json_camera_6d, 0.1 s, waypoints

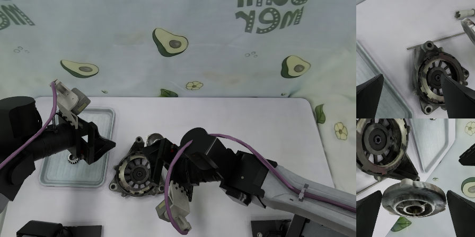R -52 104 591, -81 21 55, -56 -53 -64, 84. L -192 43 598, 64 -27 72, 74 47 -49, 74. Camera 728, 0 -38 -92
{"right": {"position": [-0.052, 0.104, 0.591], "rotation": [-0.159, 0.823, -0.545, -0.561, -0.529, -0.636], "gripper": 0.084}, "left": {"position": [-0.192, 0.043, 0.598], "rotation": [0.203, -0.844, -0.497, 0.737, 0.466, -0.489], "gripper": 0.074}}

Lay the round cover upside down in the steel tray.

{"right": {"position": [-0.037, 0.092, 0.564], "rotation": [-0.063, 0.829, -0.556, -0.329, -0.543, -0.773], "gripper": 0.072}, "left": {"position": [-0.138, 0.043, 0.562], "rotation": [0.135, -0.724, -0.676, 0.477, 0.645, -0.596], "gripper": 0.080}}
